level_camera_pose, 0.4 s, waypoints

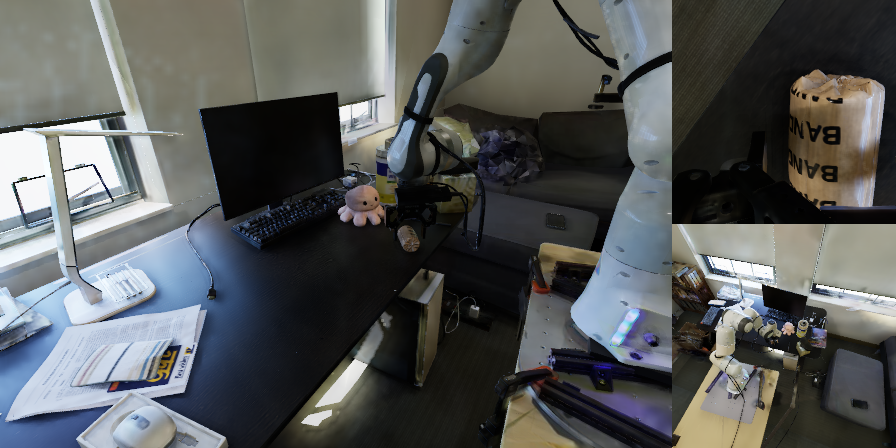R 188 474 867, 0 100 0, -100 0 -4, 76. Camera 504, -2 44 90, 100 5 0
R547618467500600500400500496076

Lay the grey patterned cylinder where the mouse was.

R547620467500600500400500496016
